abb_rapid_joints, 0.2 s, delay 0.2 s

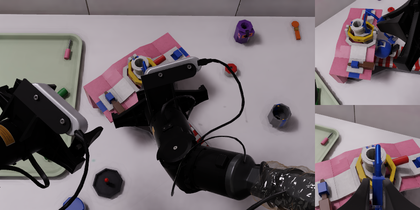R joints 62 102 -61 -84 39 105, 325 21 202, 81 25 -52, 32 -95 4, 11. L joints -33 52 -42 -6 31 14, 232 138 289, 63 -48 -61, -65 -75 -9, 97. Camera -28 -8 864, 43 2 -90, 2 -100 -1
T_ROB_R: MoveAbsJ [61.9,101.9,-60.8,-84.1,39.2,105.3], vmax, fine, tool0;
T_ROB_R: g_MoveTo 10.5;
T_ROB_L: MoveAbsJ [-33.1,52.2,-41.6,-5.7,31.2,13.8], vmax, fine, tool0;
T_ROB_L: g_MoveTo 97.1;

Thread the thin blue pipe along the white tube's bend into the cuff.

T_ROB_R: MoveAbsJ [61.8,101.9,-61.5,-83.7,40.1,104.7], vmax, fine, tool0;
T_ROB_R: g_MoveTo 0.0;
T_ROB_L: g_MoveTo 98.7;
